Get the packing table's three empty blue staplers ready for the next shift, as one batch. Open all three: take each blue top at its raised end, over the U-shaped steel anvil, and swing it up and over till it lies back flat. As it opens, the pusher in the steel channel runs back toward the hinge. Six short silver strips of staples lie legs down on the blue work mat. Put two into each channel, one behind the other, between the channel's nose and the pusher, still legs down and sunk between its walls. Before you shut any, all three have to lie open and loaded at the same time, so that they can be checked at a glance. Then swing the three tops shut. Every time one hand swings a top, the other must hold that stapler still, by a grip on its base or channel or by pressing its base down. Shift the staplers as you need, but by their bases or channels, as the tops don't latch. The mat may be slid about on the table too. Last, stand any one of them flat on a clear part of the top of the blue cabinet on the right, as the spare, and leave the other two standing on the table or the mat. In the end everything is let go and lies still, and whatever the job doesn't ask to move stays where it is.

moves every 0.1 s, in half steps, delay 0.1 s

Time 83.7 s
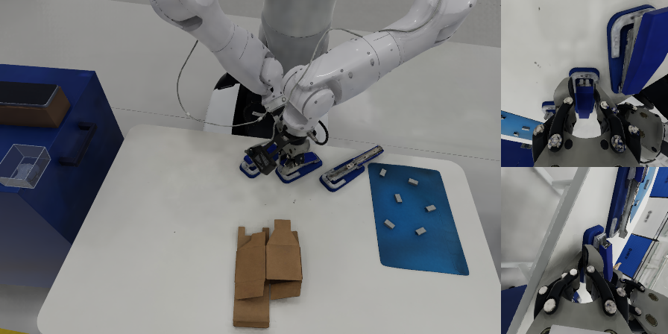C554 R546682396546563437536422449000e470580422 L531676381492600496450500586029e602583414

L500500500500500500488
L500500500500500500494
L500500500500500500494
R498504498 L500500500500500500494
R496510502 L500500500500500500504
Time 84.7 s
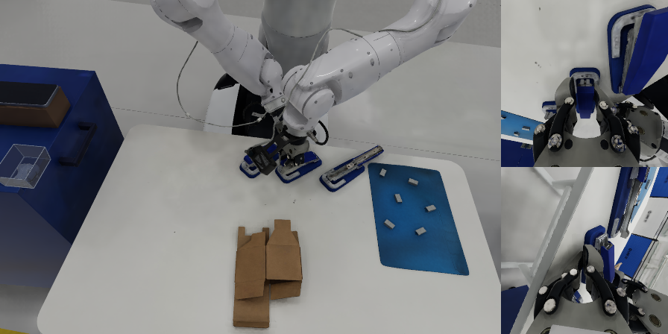C554 R546683396546562437536422449000e470581422 L531676380492600496450500586026e602583414

L500494502
L502488502
L502482504
L504480503500500502500
L504480502
L504480502
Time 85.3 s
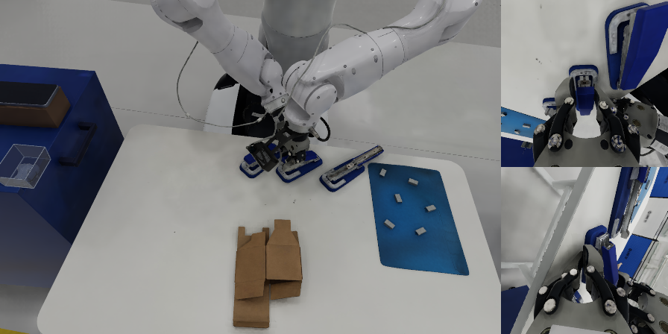C554 R546683396546562437536422449000e470581422 L531673381492600496450500586026e604581413

L508472503498500502500
L513464507497500504500
L517462508
L519462510497500504500
L523466509
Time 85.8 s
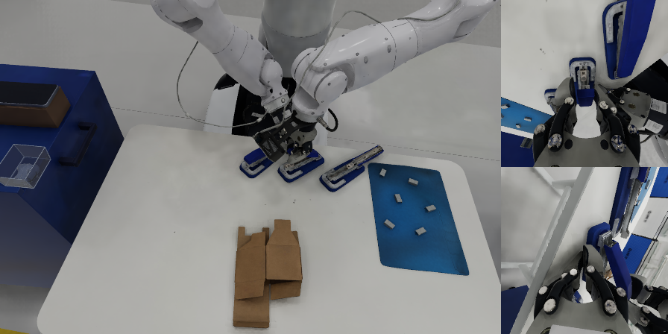C554 R546683396546562437536422449000e470581422 L534666383489599494449500586026e611579413

L525468511497500504500
L528472513
L528474513497500504500
L530476513
L532478514497500504500
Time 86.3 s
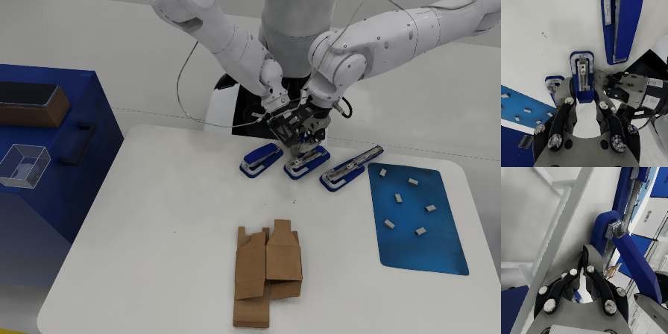C554 R546683396546562437536422449000e470581422 L541660387486599492449499586026e622576414

L532484514497500504500
L534488514497500504500
L534492516497500504500
L536496518
L537502520497500504500
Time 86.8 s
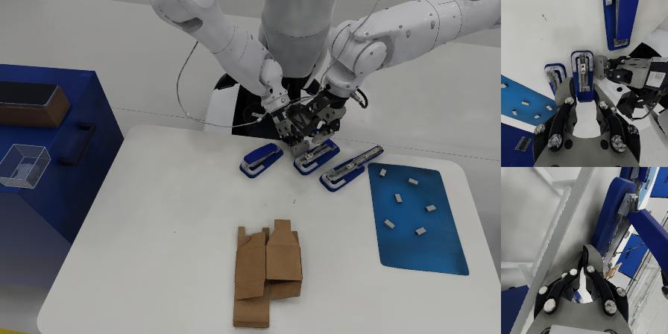C554 R546683396546562437536422449000e470581422 L549657392483598490449499586026e633574418

L536504518
L537510520498500502500
L534512518497500504500
L534516518
L532520518498500502500
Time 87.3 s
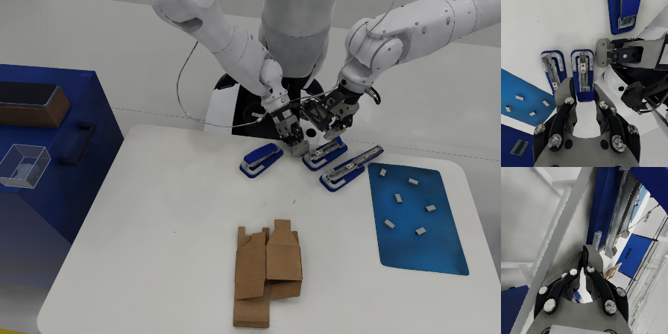C554 R546683396546562437536422449000e470581422 L558659396479597488449500586026e643573424

L528522517498500504500
L530524517
L532530516498500502500
L537542520e524516529
L533544522500500500500
